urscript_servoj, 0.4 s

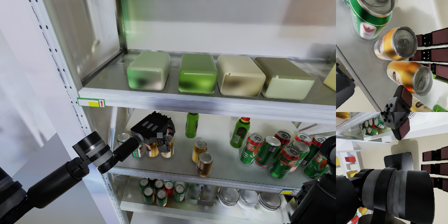R joints 134 -94 -76 -119 -89 137 0, 327 -475 77, 52 1 -85, -85 -3 -52, 81, tips -30 89 163, -6 173 197, -11 198 173, -6 218 145. L joints 25 84 147 77 -6 -30 134, 648 3 101, -2 -93 -37, -95 -10 31, 46, tips -26 -96 159, -14 -165 176, -36 -163 134, -35 -180 106. Torso joints 161. Base. Camera 105 0 685, 81 -1 -59, 0 -100 1
servoj([2.3371, -1.6408, -1.3343, -2.0838, -1.5557, 2.3874, -0.0065]) # right
rq_move(79) # right
set_thumb([-0.030, 0.089, 0.163]) # right
set_index([-0.006, 0.173, 0.197]) # right
set_middle([-0.011, 0.198, 0.173]) # right
set_ring([-0.006, 0.218, 0.145]) # right
servoj([0.4352, 1.4630, 2.5687, 1.3353, -0.1107, -0.5181, 2.3323]) # left
rq_move(158) # left
set_thumb([-0.026, -0.096, 0.159]) # left
set_index([-0.014, -0.165, 0.176]) # left
set_middle([-0.036, -0.163, 0.134]) # left
set_ring([-0.035, -0.180, 0.106]) # left
set_torso([0.161])
set_base([0.000, 0.000, 0.0000])

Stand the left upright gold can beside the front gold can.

rq_move(81) # right
set_index([-0.005, 0.174, 0.197]) # right
set_middle([-0.012, 0.198, 0.173]) # right
set_ring([-0.005, 0.218, 0.145]) # right
servoj([0.4656, 1.4583, 2.5381, 1.3189, -0.1310, -0.4841, 2.3877]) # left
rq_move(161) # left
set_thumb([-0.026, -0.096, 0.160]) # left
set_ring([-0.036, -0.180, 0.106]) # left
set_base([0.000, 0.000, -0.0001])
